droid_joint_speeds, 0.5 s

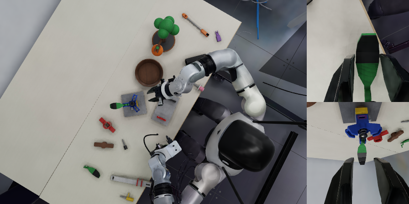R joints -97 -46 64 3 -58 -53 34, 333 26 174, 46 50 -73, -67 74 9, 25. L joints -104 100 -125 -38 -15 10 -46, 158 188 43, -8 -21 -97, -92 39 -1, 27. Camera 293 65 1083, 2 -3 -100, -83 -56 0

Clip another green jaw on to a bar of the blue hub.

[0.09, -0.35, -0.10, -0.36, 0.15, -0.02, 0.05, 0.69, -0.22, -0.30, 0.25, 0.34, -0.71, 0.05, -0.13, 0.81]
